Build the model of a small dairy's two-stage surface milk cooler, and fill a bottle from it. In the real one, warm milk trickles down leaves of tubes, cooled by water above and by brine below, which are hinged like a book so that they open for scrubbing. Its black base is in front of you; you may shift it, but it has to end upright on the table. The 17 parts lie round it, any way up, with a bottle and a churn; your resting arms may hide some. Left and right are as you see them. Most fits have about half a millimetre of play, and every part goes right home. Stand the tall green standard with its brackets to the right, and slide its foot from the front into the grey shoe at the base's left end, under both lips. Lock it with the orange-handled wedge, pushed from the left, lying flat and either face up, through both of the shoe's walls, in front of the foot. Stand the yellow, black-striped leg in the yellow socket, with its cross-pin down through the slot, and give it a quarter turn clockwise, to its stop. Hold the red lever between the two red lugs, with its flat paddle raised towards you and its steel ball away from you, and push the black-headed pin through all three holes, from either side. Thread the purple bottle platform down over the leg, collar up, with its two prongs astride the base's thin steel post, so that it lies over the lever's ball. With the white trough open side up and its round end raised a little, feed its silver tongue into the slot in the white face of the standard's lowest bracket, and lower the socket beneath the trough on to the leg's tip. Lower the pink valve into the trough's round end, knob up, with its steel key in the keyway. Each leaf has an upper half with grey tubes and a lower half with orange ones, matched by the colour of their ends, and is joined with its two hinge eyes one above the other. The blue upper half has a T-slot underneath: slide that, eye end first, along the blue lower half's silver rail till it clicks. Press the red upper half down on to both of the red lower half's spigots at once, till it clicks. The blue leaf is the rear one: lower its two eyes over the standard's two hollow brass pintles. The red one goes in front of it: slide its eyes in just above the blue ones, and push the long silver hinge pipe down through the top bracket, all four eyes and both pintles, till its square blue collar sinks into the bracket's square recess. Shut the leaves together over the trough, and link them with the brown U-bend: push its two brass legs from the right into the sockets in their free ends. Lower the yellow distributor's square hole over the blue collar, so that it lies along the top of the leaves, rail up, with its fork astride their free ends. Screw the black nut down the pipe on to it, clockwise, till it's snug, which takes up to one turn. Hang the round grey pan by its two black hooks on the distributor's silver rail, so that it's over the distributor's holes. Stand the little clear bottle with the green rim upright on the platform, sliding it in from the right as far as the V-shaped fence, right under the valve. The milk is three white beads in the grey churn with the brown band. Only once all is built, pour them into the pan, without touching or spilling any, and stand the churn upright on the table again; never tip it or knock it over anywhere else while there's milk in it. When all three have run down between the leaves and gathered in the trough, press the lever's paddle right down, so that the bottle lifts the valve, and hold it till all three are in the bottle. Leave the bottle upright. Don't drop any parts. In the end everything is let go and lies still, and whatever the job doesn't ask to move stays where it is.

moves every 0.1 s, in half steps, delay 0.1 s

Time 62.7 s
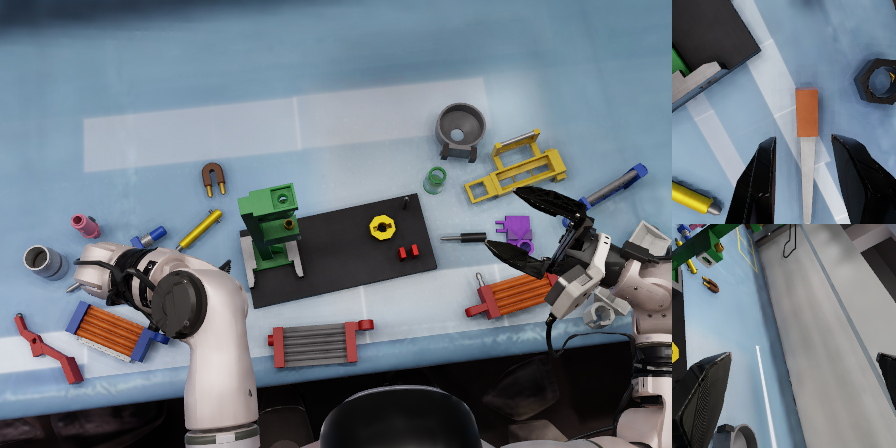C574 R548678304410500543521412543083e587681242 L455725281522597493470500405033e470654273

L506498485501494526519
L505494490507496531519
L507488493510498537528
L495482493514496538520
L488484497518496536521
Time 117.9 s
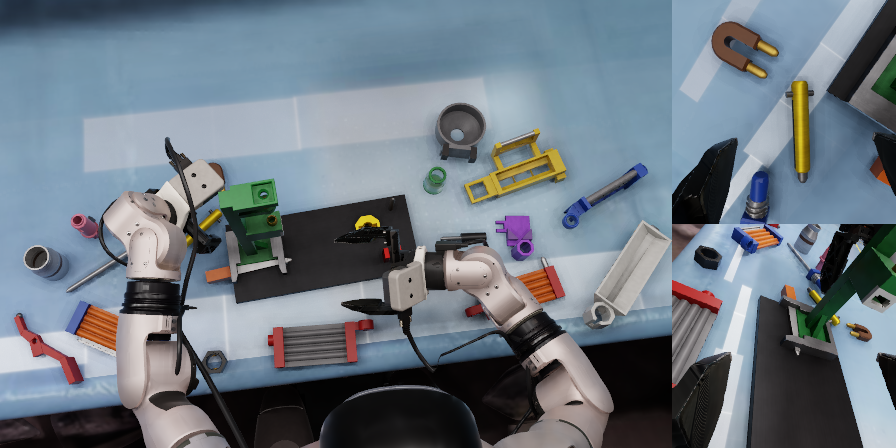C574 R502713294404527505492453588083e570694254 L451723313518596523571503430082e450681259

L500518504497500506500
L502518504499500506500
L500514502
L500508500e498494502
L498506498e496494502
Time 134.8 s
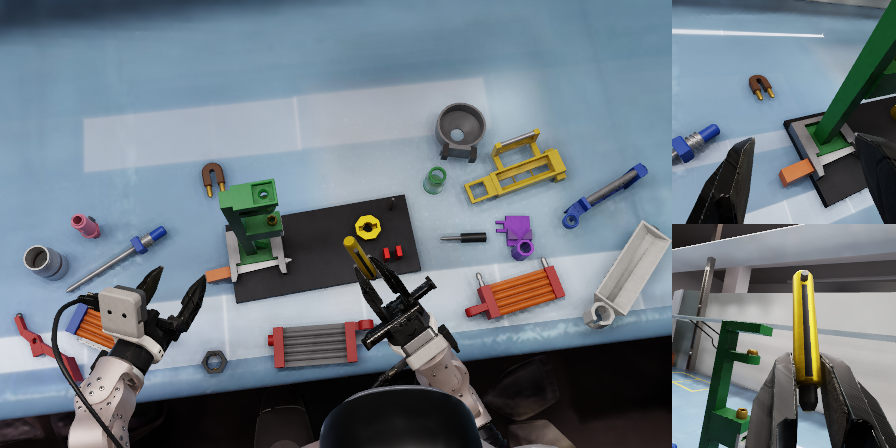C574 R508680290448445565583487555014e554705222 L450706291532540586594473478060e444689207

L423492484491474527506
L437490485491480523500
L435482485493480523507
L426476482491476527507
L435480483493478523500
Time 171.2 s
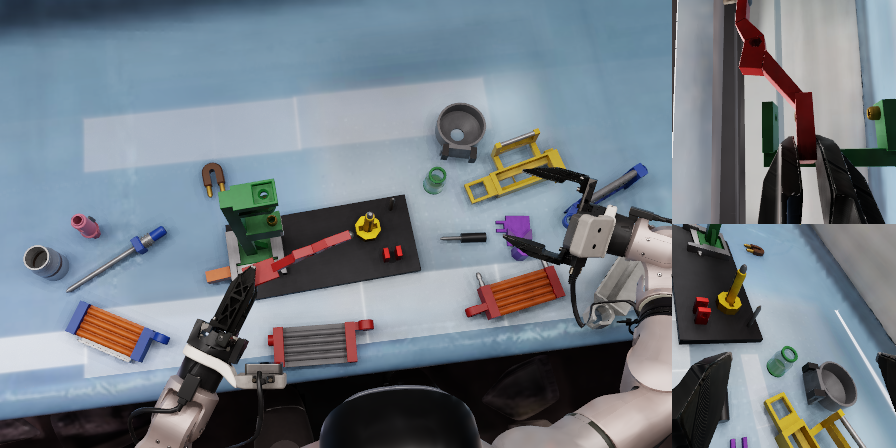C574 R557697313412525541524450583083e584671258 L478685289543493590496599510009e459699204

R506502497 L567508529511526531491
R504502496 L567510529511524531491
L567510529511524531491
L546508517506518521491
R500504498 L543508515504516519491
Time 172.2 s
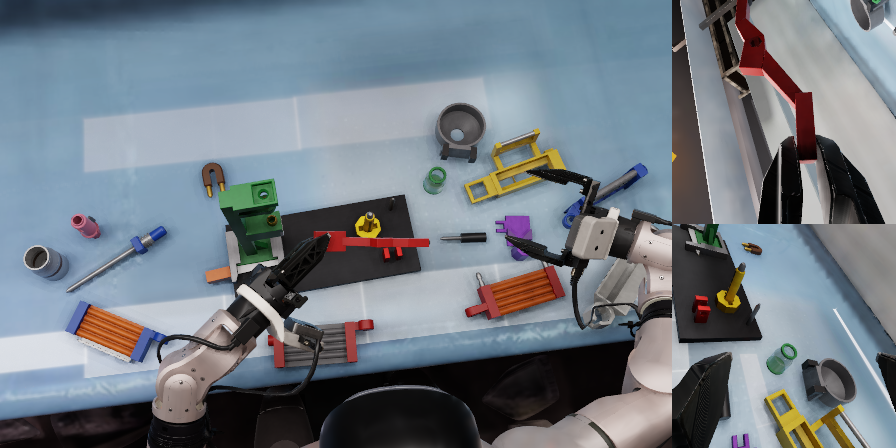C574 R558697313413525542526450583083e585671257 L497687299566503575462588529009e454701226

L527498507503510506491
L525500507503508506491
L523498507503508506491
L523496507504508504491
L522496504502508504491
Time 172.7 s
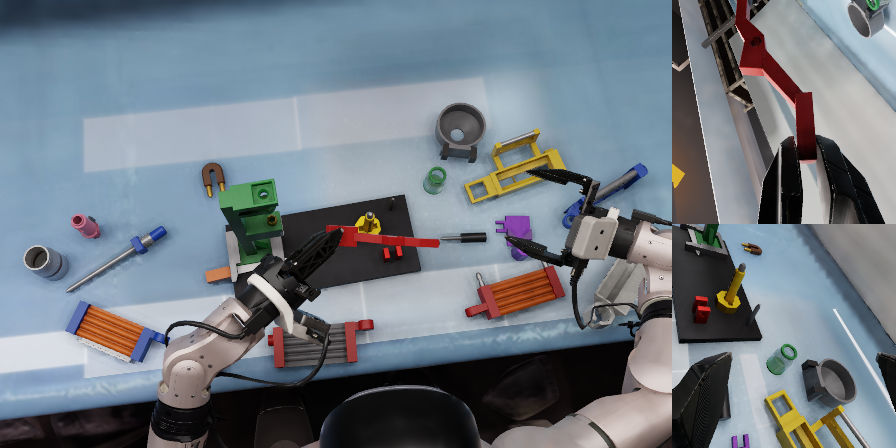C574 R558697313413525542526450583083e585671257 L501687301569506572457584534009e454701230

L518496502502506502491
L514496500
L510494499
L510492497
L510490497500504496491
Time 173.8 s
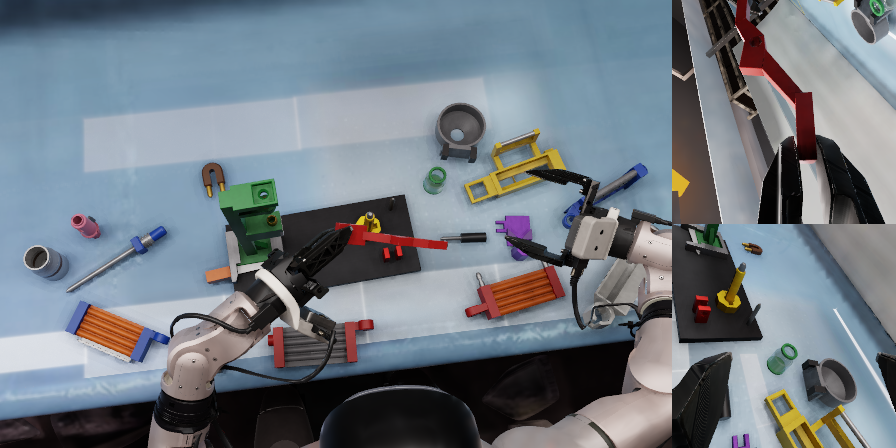C574 R558697313413525542526450583083e585671258 L503687302571507570457583535009e454701232

hold
hold
R479484504502494504500
R457470507501488510500
R429448506498480516500
R413438505498476518500
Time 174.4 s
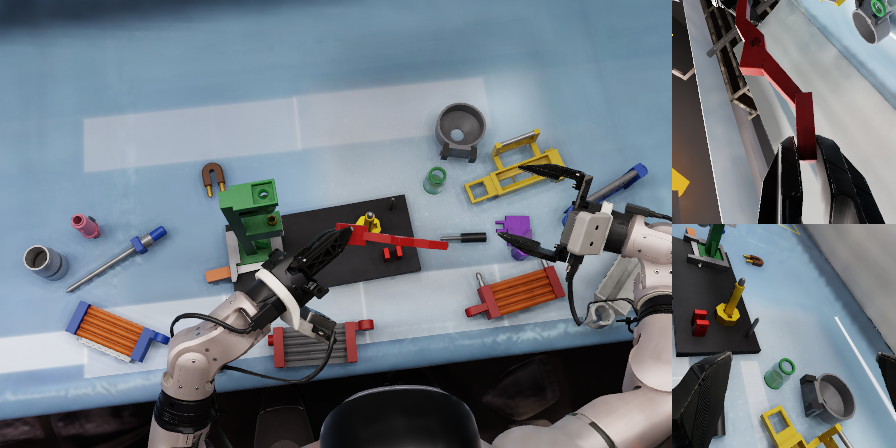C574 R554694314410522538524450583083e584670258 L503687302571507570457583535009e454701232

R398426493498470516492
R393422484500468514492
R391422470499466506490
R392426460500468502494
R406448454495478491492
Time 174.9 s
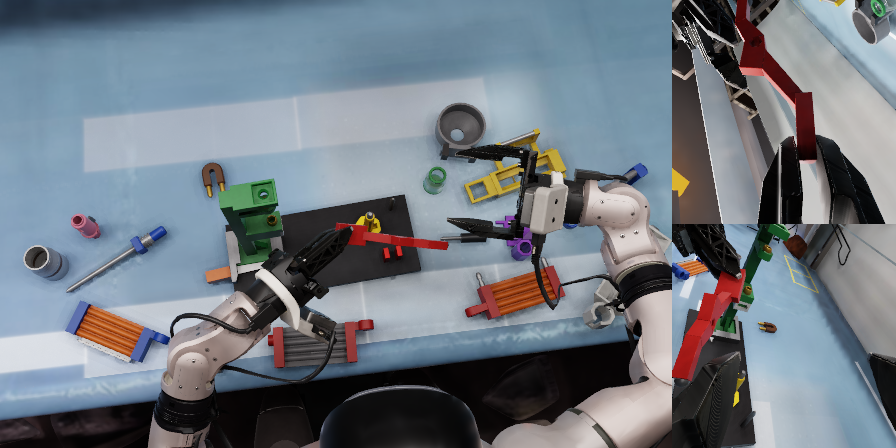C574 R532676312402513517509450586072e584662261 L503687302571507570457583535009e454701232

R419470449490488485494
R442486459490494485500
R460512465486506482495
R475530471483518476500
R487540472485522472500
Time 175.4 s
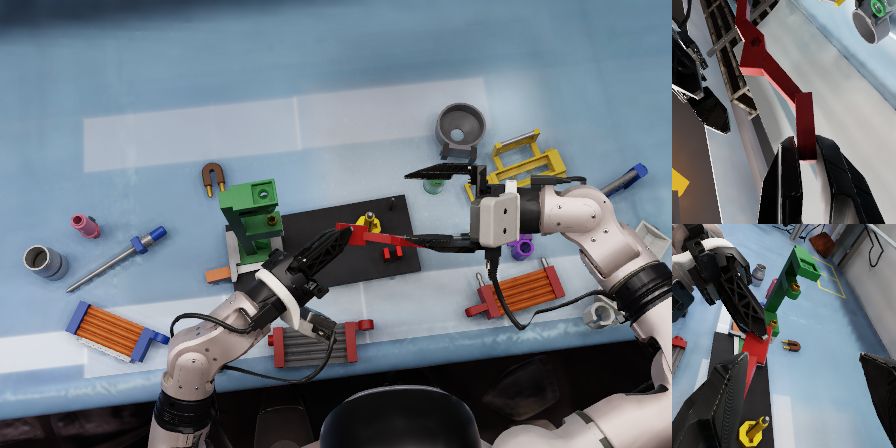C574 R520672303404525513501457590063e585653259 L503687302571507570457583535009e454701232

R494542477488520477500
R500536482492516481500
R497522488495510487500
R499516490497508490500
R501514492499506490500
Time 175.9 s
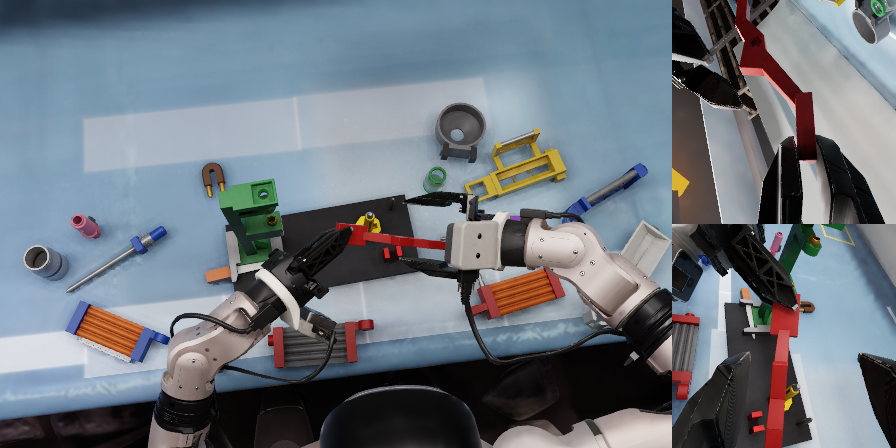C574 R520680299412541524508463593062e587649253 L503687302571507570457583535009e454701232

R503512492499506490500
R501512494499504492500
R501512494499506492500
R501512494499506492500
R501510494501504494500
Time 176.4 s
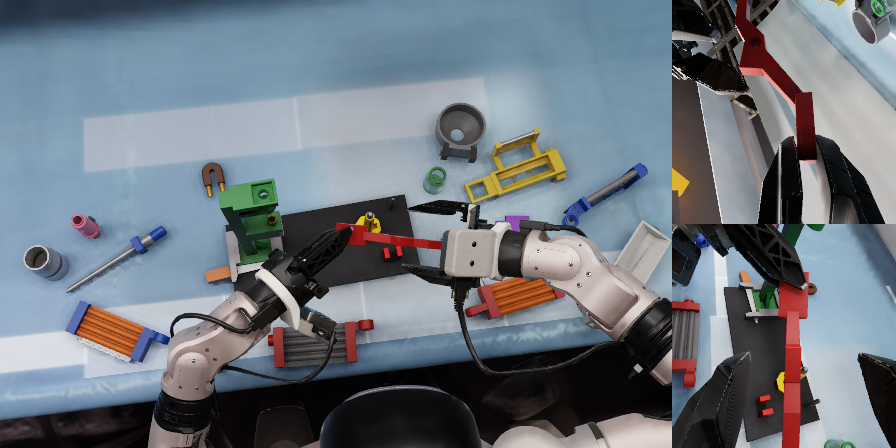C574 R522683298416547529512465593062e588648251 L503687302571507570457583535009e454701232

R498504496
hold
R496500498
R496500500
R496498500
R496498500
R496498500
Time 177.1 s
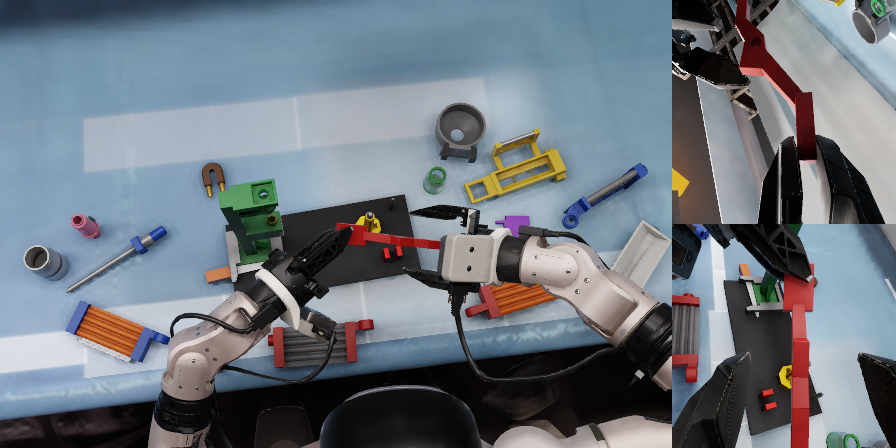C574 R522684297418548530513464593062e588648250 L503687302571507570457583535009e454701232

R496498500
hold
hold
hold
R485508504498500500466
R475516507498500500466
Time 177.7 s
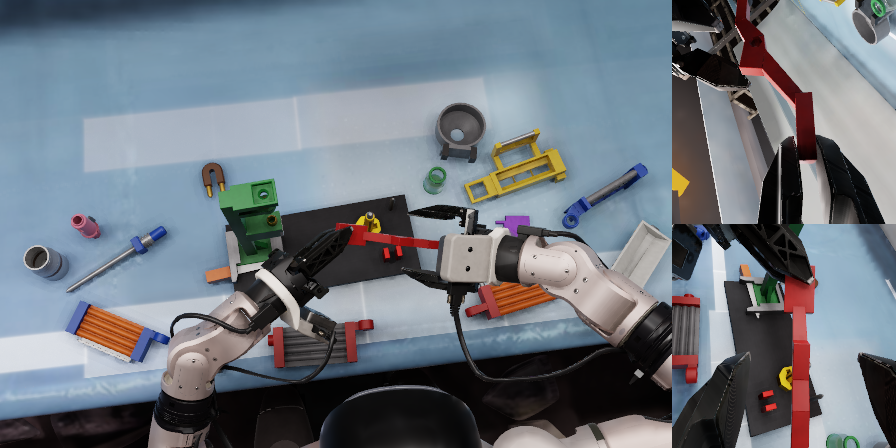C574 R521684297418548529512464593055e588648251 L503687302571507570457583535009e454701232

R473518511498502500479
R481516512500504500495
R485514510
R489512509
R491510507
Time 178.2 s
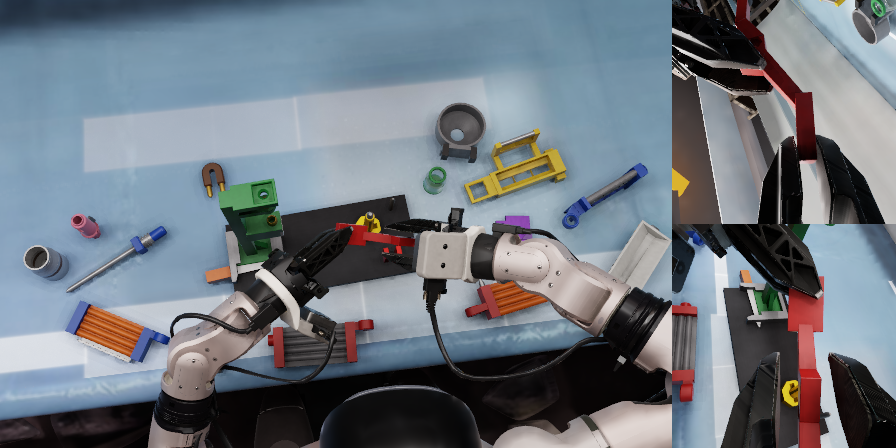C574 R515687298417548529512465593027e586650256 L503687302571507570457583535009e454701232

R491510507
R491510507
R489508507
R493506507
R497504506
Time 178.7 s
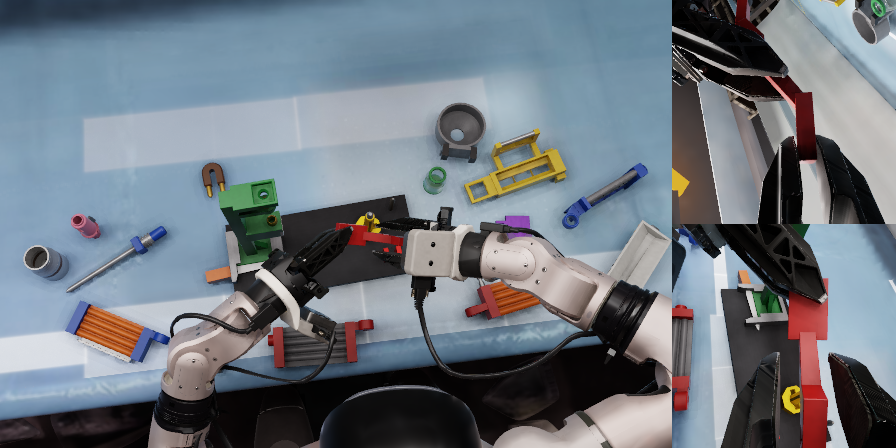C574 R513689299417548529512466593027e585652259 L503687302571507570457583535009e454701232

R502502504
hold
hold
hold
R500500500500502500473
R500500500500502500473
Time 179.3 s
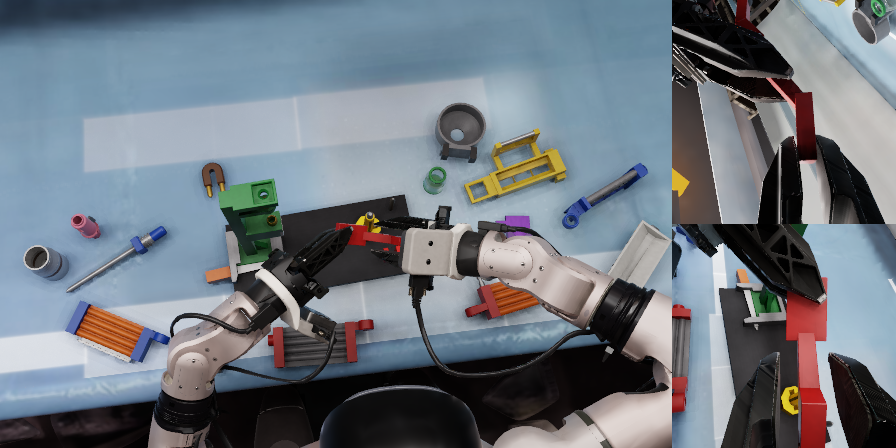C574 R512690300418548529513465593020e584652260 L503687302571507570457583535009e454701232

R500500500500500500487
R500500500500500500491
R500500500500500500491
R500500500498500500491
hold
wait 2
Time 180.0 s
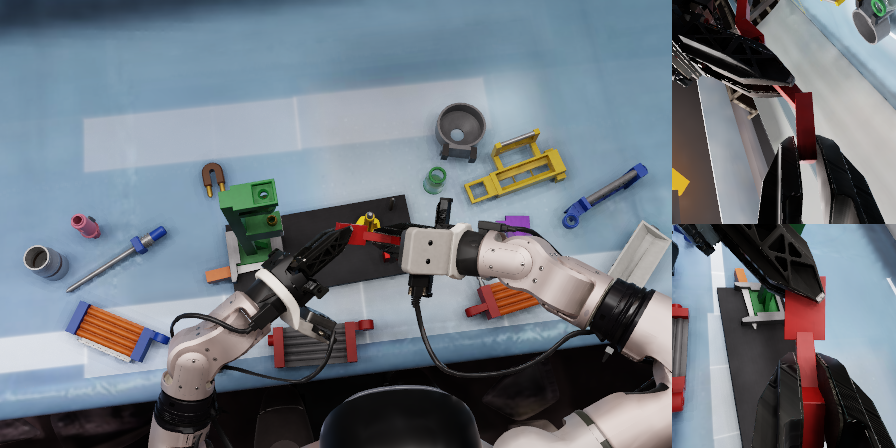C574 R513689300418548530513465593010e584652260 L503687302571507570457583535009e454701232

hold
L500500500500500500516
L500500500500500500516
L500500500500500500512
hold
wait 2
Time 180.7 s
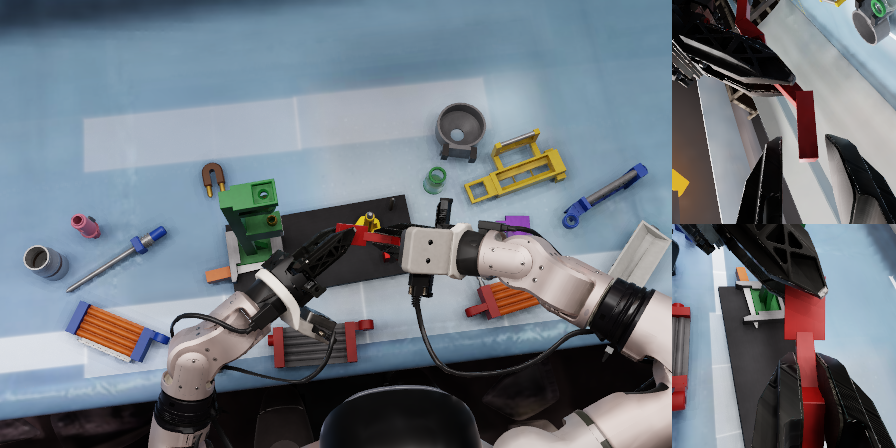C574 R513690300418549529513466593010e584652260 L503687301571507570457583535024e454700232

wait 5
L489498491
L480498482
L477496475
L484494482
L487494487
L487498487
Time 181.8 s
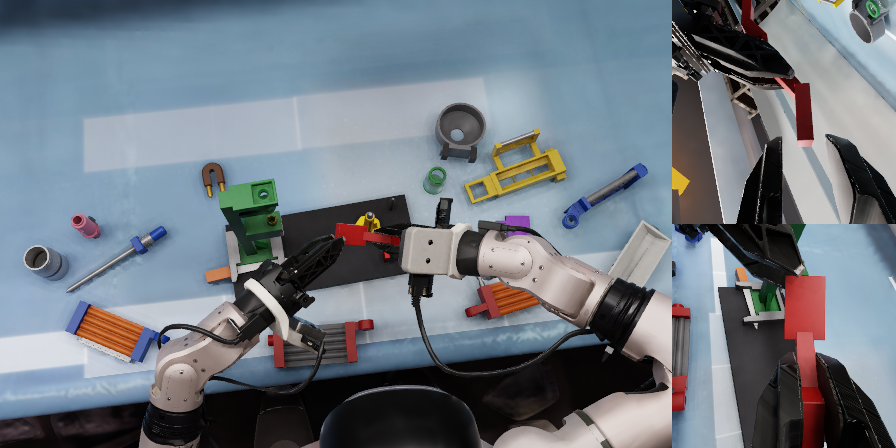C574 R513690300418549529513466593010e584652260 L500686298571507570457583535024e452700229

L485500486
L485500486
L487498487
L487498487
L493498491
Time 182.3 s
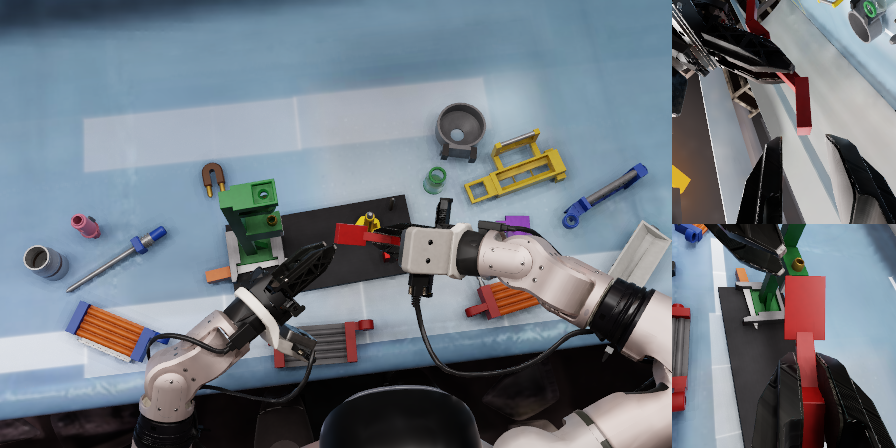C574 R513690300418549529513466593010e584652260 L497686296571506570458583535024e450699226

L494500495
hold
L498502498
L498504498
L498504498
hold
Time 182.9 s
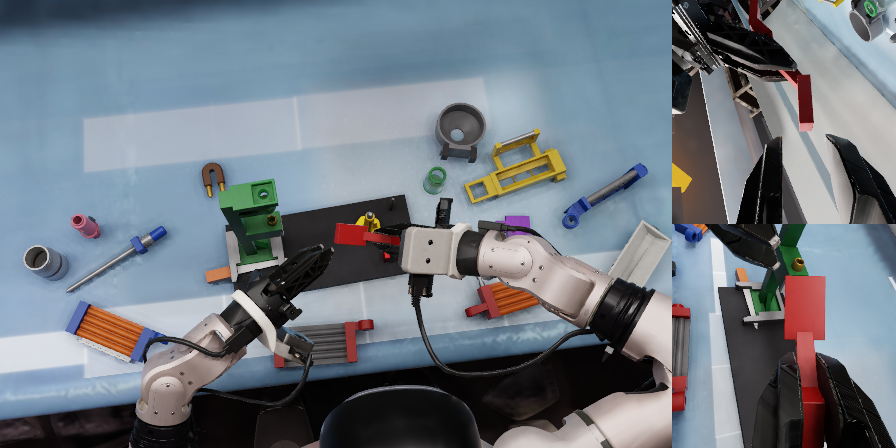C574 R513690300418549529513466593010e584652260 L497686295571506570458583536024e450699225

hold
hold
R483478506507488507491
R466456512513476513491 L502500502
R457438511520468520491 L500500502
R459432508524468523491
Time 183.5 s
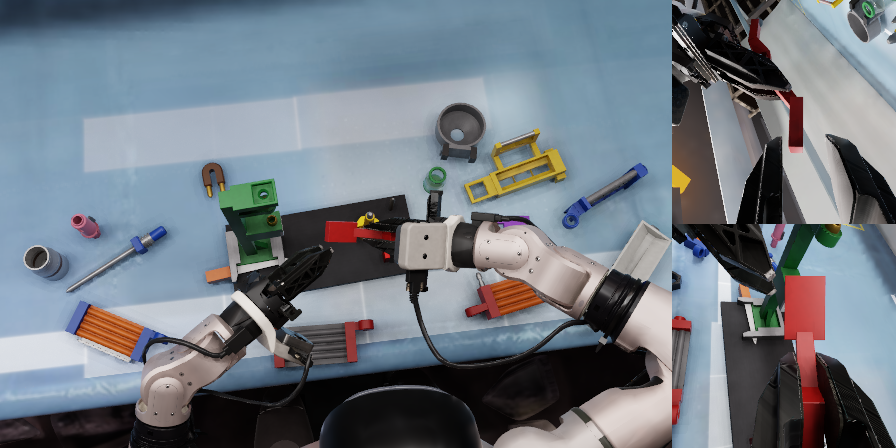C574 R508685301413543523507463593010e583653262 L496686295571507570457583535024e450699225

R461432492525470525491
R462432482528470523491
R465434470530470523491
R468436464532470524491
R473436457532470524491 L497478490493508493500
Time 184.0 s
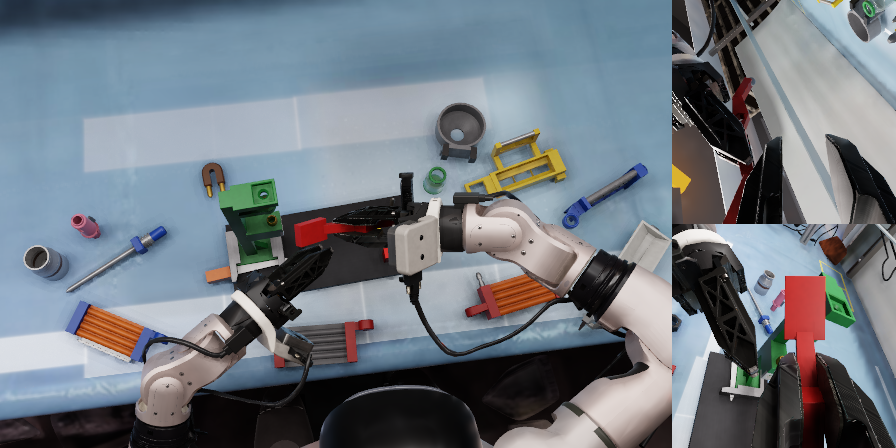C574 R500672298403523508494446584010e580655266 L497686295571507570457583536024e449698225

R475440451530470523491 L494456481485514488500
R480444447530470523491 L489434471478520481500
R482444444532472524491 L488424466474524477500
R488448442532472524491 L488420464472524477511
R490452441530472523491 L486422466471524475511
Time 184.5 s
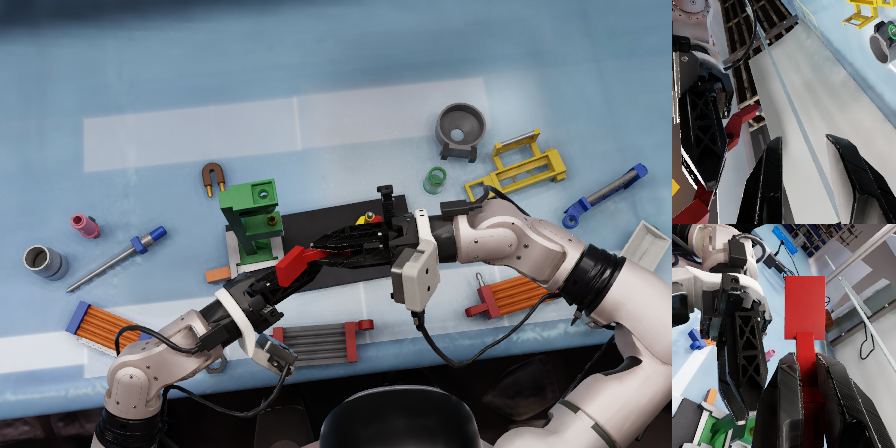C574 R494659287401506490489427567010e578656268 L495675290580509559469590529027e441690228

R497456439530472523491 L486428466471524475512
R501460440532472524491 L483434468471524475508
R507468440532474524491 L484448466473524475510
R508474443534474522491 L484460466473524475507
R514500461534480516491 L484474466473524475509
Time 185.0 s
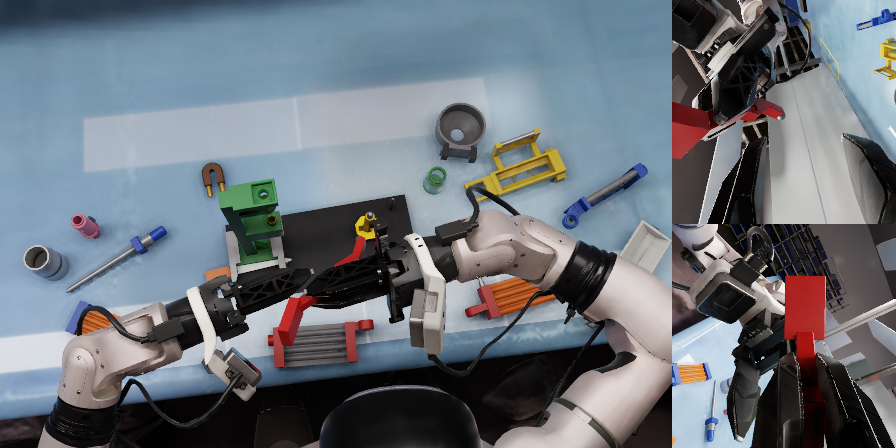C574 R494650274405494468491412546010e577657269 L493662282591506540488598513046e434678229

R515522477537486512491 L482486466472524477506
R513546507526498501491 L483498470474522479508
R508552523517506494491 L485504474480518484506
R505550531507510491491 L486506480483516486500
R504534521503506494491 L489506487489510493500
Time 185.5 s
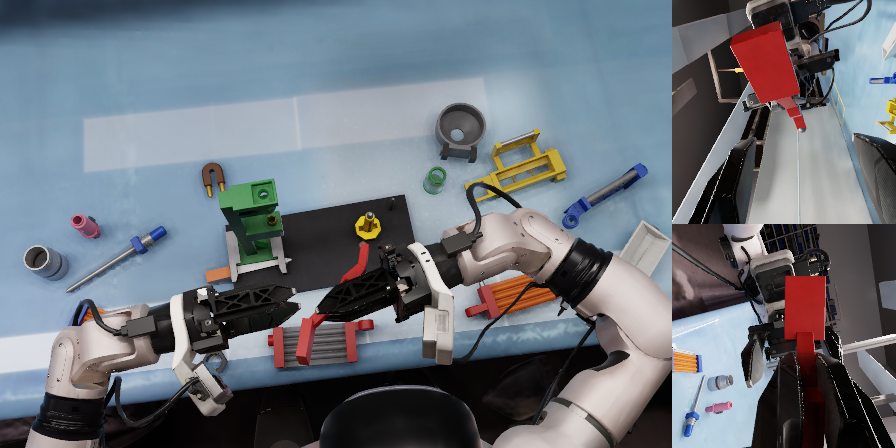C574 R496657273407497462492404526010e576661270 L490660275597497524504600494058e433674228

R502528516501504494491 L489508487489510491500
R502526514501504494491 L490510485487510491500
R502528514499506492491 L490510485487510491500
R503524512499506494491 L491508487489510491500
R501516508 L493506493492506495500
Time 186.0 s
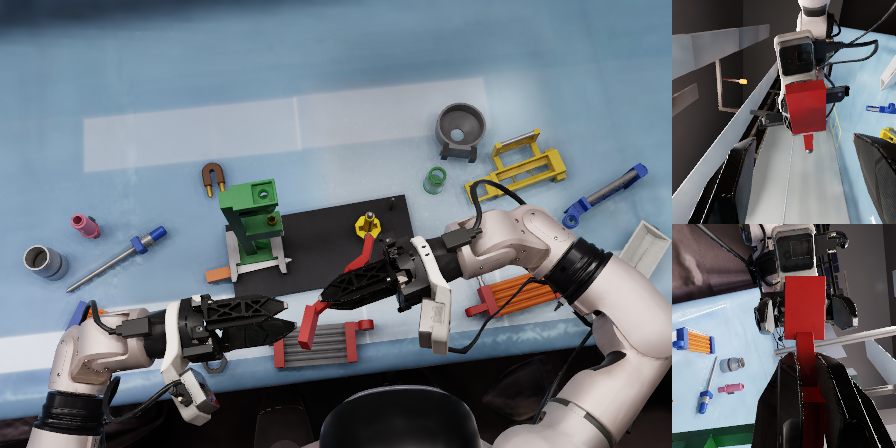C574 R497663276406502466489404525010e576662270 L489662271598492516510598484058e433674228

R501508506 L493506493492504495500
R500504504 L491506491492506495500
L491508489491508493500
L491508489491508493500
L493506493494504495500
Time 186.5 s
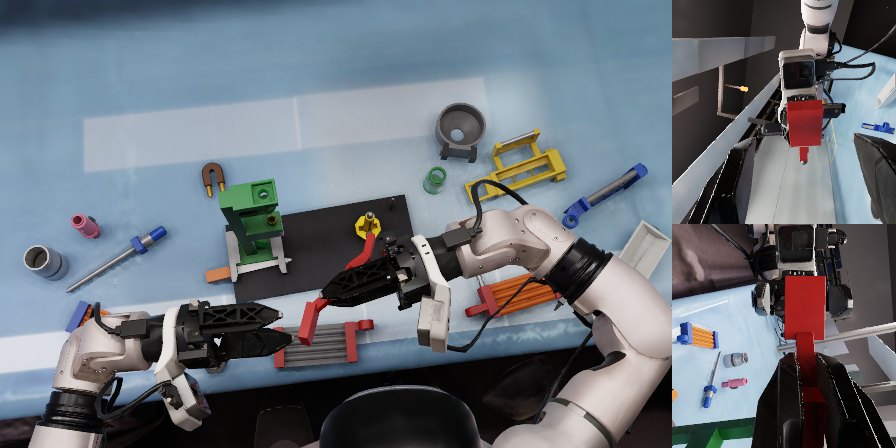C574 R497664277406503467488404525010e576663270 L488664269599488510514596477058e433674228

L494502499
L496500502e502510498
L496500502e502510498
L498496504
L498496502
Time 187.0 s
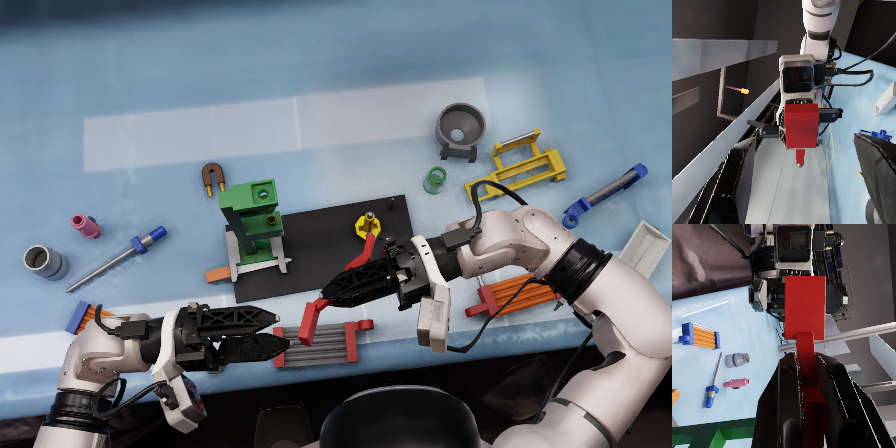C574 R497665277406504467488404525010e576663270 L487665268599487509515595474058e433676227

hold
hold
hold
hold
hold
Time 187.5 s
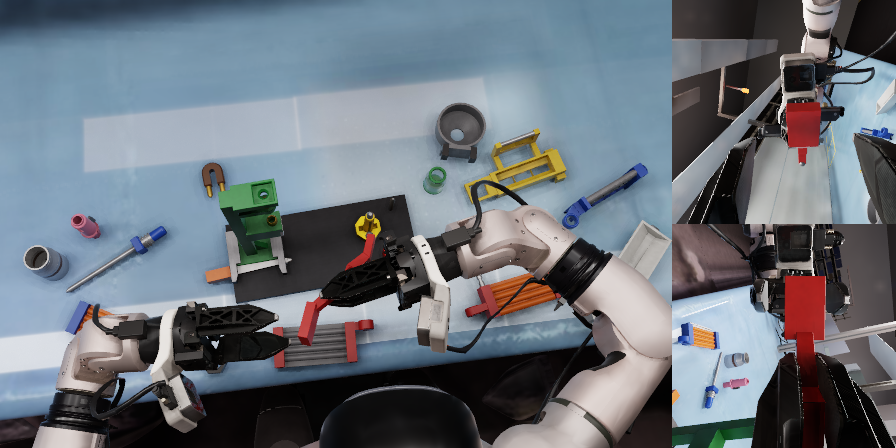C574 R497664277406503467488404526010e576663270 L487664268599487509515596475058e433676227

L518498502500500500481
L532496501500502500481
L538498502500502502490
L534500502
L528500503
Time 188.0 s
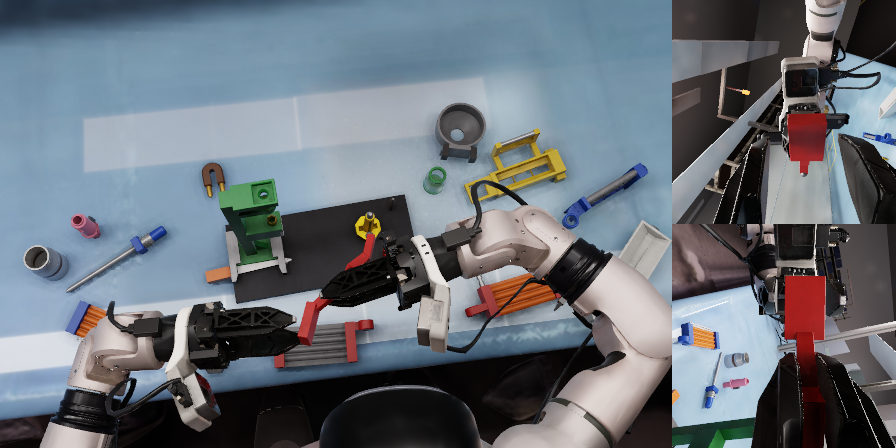C574 R497664277406503467488404526010e576663270 L491663269599486508516595474040e434677228

L524500503
L518500502
L516500500
L518500500
L520498502
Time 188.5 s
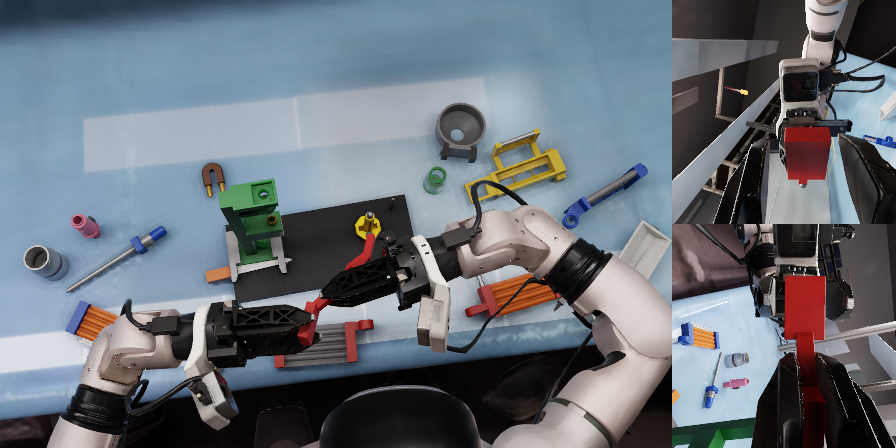C574 R497664277406503467488404526010e576663270 L496663269599487508515595474040e434679229

L516500502
L510502501
L504504498
L502502498
L502502498
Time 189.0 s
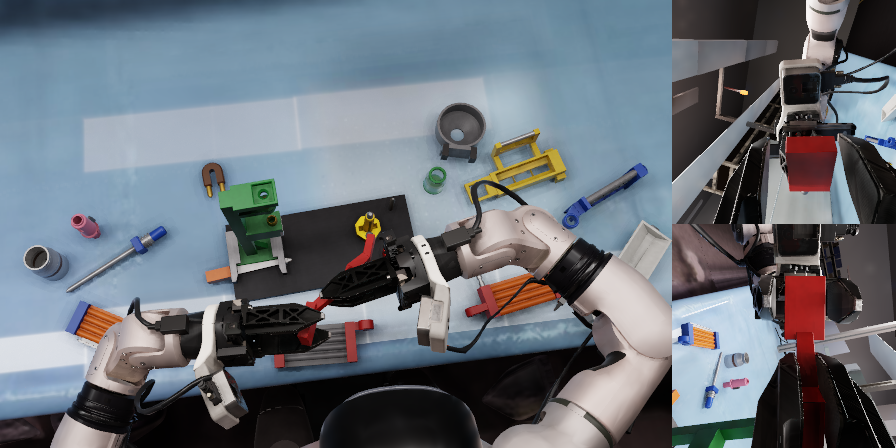C574 R497664277406503467488404526010e576663270 L498663269599487509515595474040e435680230

hold
hold
hold
L502500500502500500460
L502500500502500500460
L500500500500500500475
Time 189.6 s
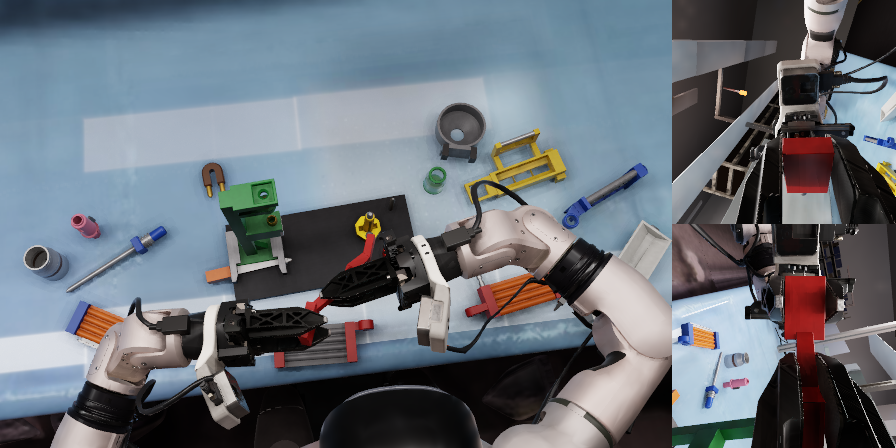C574 R497664277406503467488404526010e576663270 L498663269599487508515596475024e435680230

L500500500500500500477
L500500500500500500477
L500500500500500500477
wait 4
R500500500500500500516
R500500500500500500516
R500500500500500500512
hold
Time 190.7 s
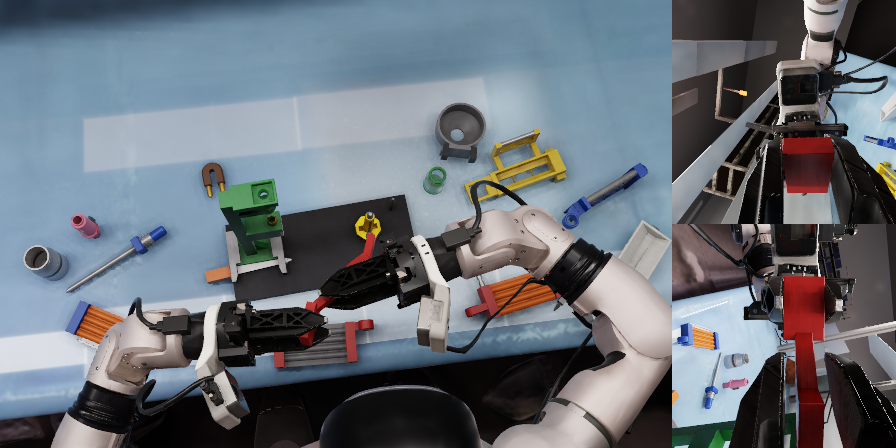C574 R497664277406503467488404526024e576663270 L498663269599487508515596475023e435680230

hold
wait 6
R516500504
R527498509
R531498509
R521498506
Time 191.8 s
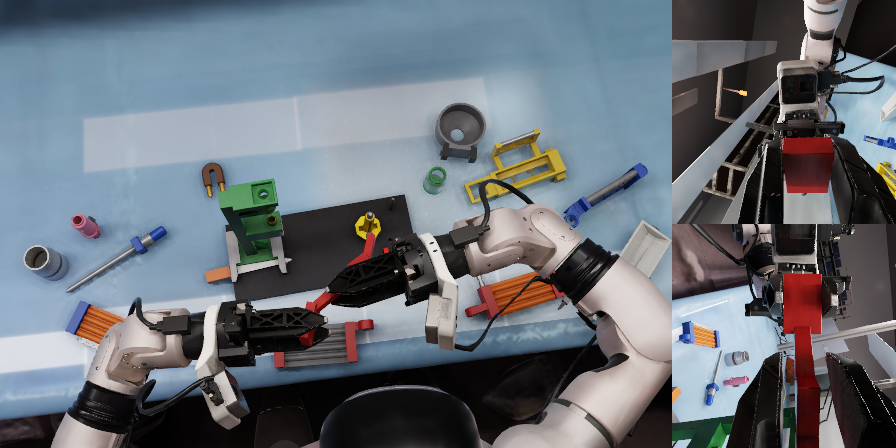C574 R500664278405503467488404526024e577662269 L498663269599487508515596475023e435680230

R518500504
R517500506
R519502506
R519500506
R517500506
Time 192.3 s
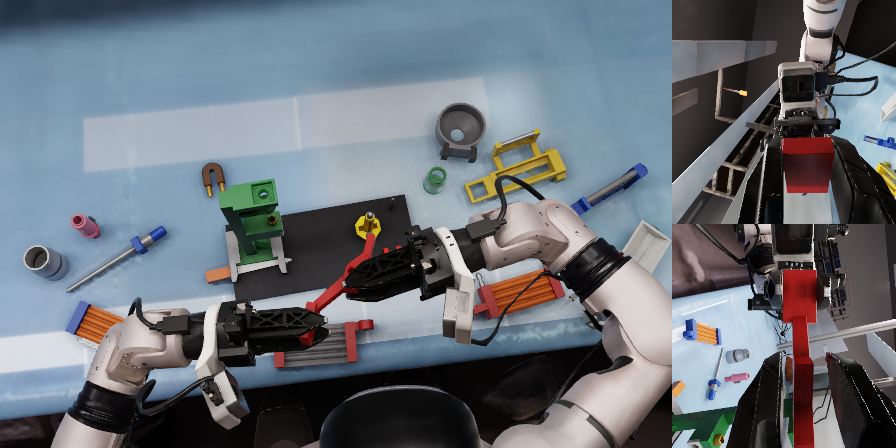C574 R503664279406503467488404526024e578662268 L498663269599487508515596475023e435680230

R515500506
R512500503
R506502501
hold
hold
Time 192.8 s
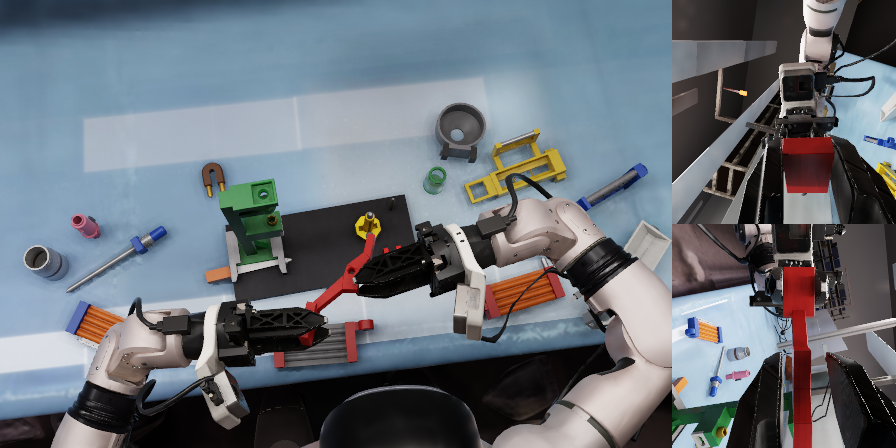C574 R506664280406503467488404526024e578661268 L498663269599487508515596475023e435680230

hold
R500518522497510490500 L485478512497494488490
R495536542492520479500 L469456527495488475490
R498550558491526471500 L452440537494484465490
R503562561490528467500 L441428540494480459490
R509560549491522471500 L449436529498484466490
R509544543492522477500 L448462531493484473490
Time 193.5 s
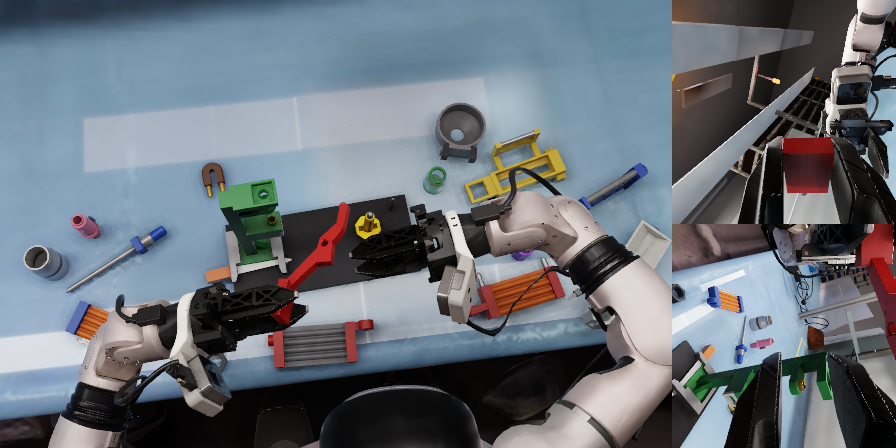C574 R505672289403515480478408534025e578660268 L491654274594469517534590473023e435680230

R511548547491524473500 L440462534491482471490
R510540539492520477500 L448470531493486475490
R516540540490520477510 L442480532488484477490
R521544545490522477510 L434486537484480476490
R518536538492518481505 L444492530486484480490
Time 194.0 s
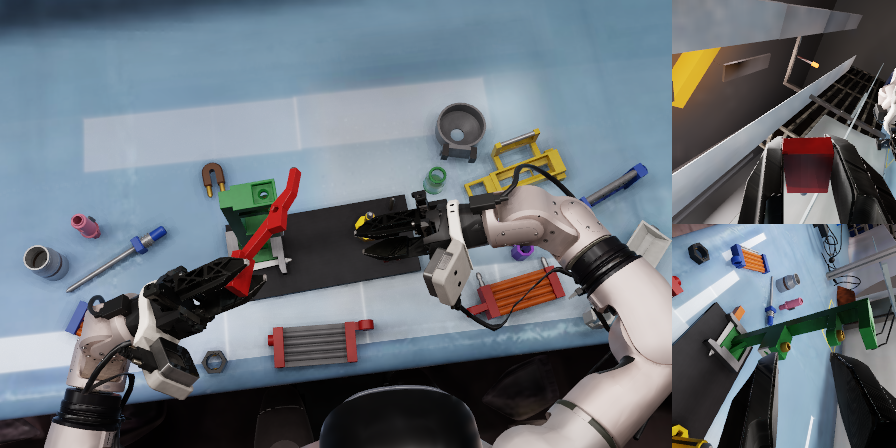C574 R508681297405531493469416544032e578660268 L480648281584454530554580472023e435679228

R520538536490520479508 L440498532484482482490
R524542537488522477508 L434510535480480482490
R523536533490518479505 L442512530481482486490
R529536533490520479508 L442516530481482488490
R533540534488522477507 L436526531477482489490
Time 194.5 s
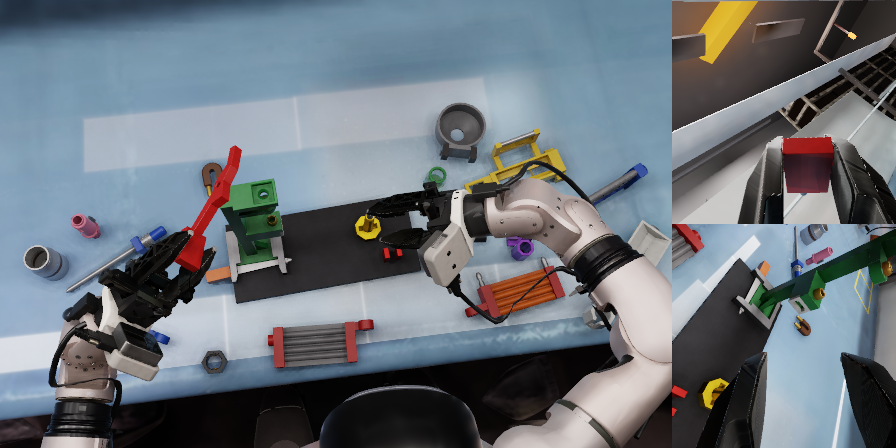C574 R513690304411546503463425555043e578659268 L468650288572449547568567469023e434679225

R529534527490518479500 L443526526479482490490
R533534528488520479508 L441530524477482489490
R537538528488522479508 L439538524475482489490
R535534526490520481505 L443532520479484492490
R540532524488520479509 L442538516477482491490
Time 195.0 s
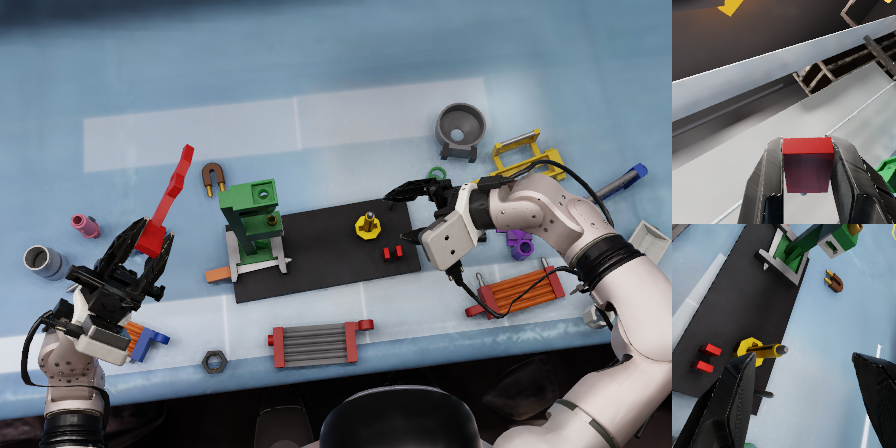C574 R520699309421560510461437567055e578659268 L455656293560452564578554468023e434679222

R544532523486520478508 L436546513475482491490
R540530520488520481500 L442542512477482493490e504504484
R542530517488520481508 L439540507477482493490
R545532515486520478507 L435544503475480493490
R543528515488520481500 L437540501479482494490
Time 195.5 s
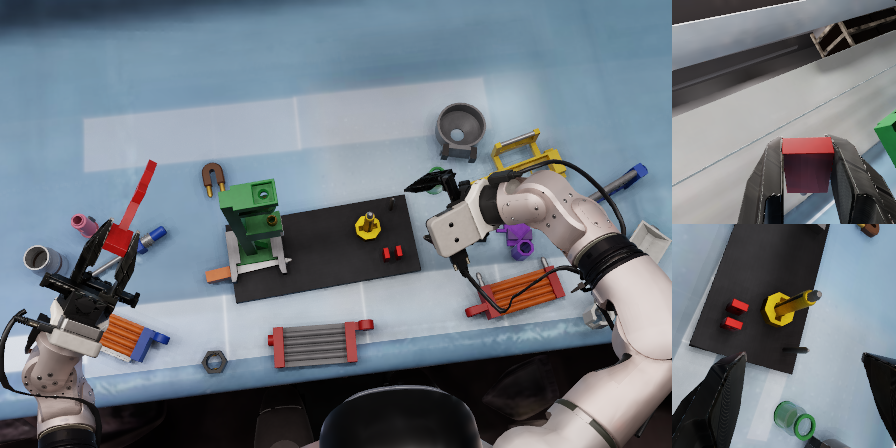C574 R528707313432573513463451578068e578659268 L443667295548461579585542469023e435679219

R545526513488520481508 L438540495479482494490
R545526509486520480508 L435544491479480494490
R545524509486520480505 L437544489477480493490
R547524507486522480507 L435540485479480494490
R548524503486522480507 L434544481477480493490
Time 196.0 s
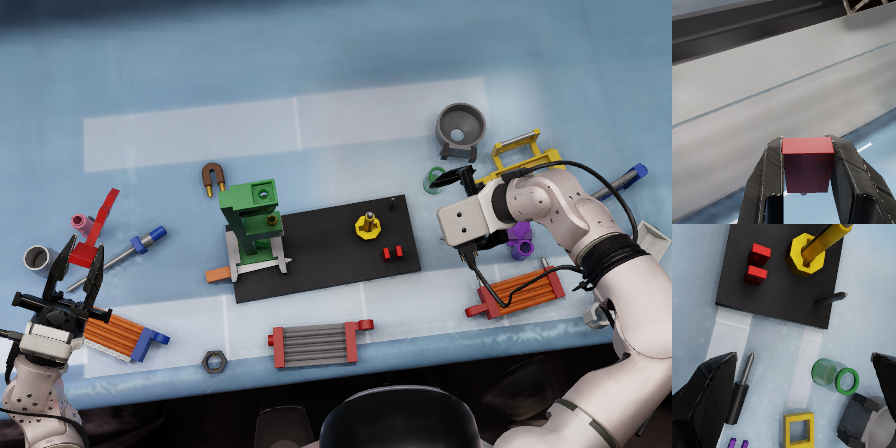C574 R538713314446583514469465588078e578659269 L430677294534473590592531475023e435679216

R546522503486520482500 L436540481481480494490
R552520502484522480500 L434540475479480494490e506502483
R552520500484524480500 L435538471481480494490
R547518497486520482500 L441536471480480496490
R545518495486520482500 L456526477484486498490
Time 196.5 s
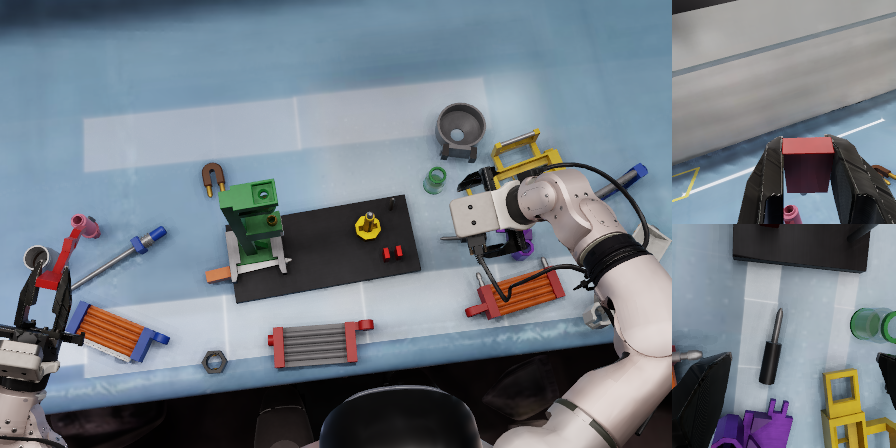C574 R547719313459591510480480596083e578659269 L417686288519486597597521484023e436679212

R543518497488520485500 L464518480488488499490
R537516496487518487500 L470510483492490501490
R530512497489514489500 L475508485492492501490
R522508498493510491500 L483504490494496501490
R514510500497506494500 L489500495
